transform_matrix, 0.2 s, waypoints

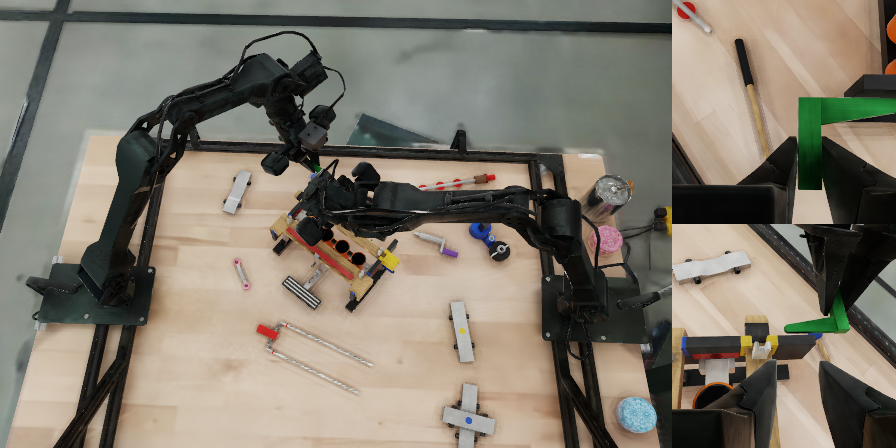R 174 51 163, 61 39 -69, 70 -68 23, 21. L 266 78 121, -29 -40 -87, -80 60 0, 11. Camera -305 29 1070, 42 0 -91, 3 -100 2
right matrix: 0.380 0.697 0.608 0.174 0.617 -0.681 0.395 0.051 0.690 0.225 -0.688 0.163; gripper: 0.021
left matrix: -0.522 -0.801 -0.294 0.266 -0.694 0.599 -0.399 0.078 0.496 -0.004 -0.868 0.121; gripper: 0.011

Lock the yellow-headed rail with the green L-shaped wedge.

right matrix: 0.379 0.697 0.608 0.174 0.616 -0.681 0.396 0.051 0.690 0.225 -0.688 0.163; gripper: 0.020
left matrix: -0.518 -0.804 -0.293 0.264 -0.698 0.595 -0.398 0.080 0.495 -0.001 -0.869 0.117; gripper: 0.000
